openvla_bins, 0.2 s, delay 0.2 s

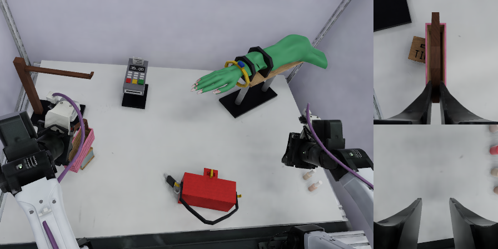R 332 110 874, -10 -4 99, 99 13 10, 37. L -307 51 706, 6 -31 95, 95 31 4, 10. Camera 859, 18 -57 -80

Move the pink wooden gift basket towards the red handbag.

149 129 137 135 127 127 105 137 127 133 124 137 142 0
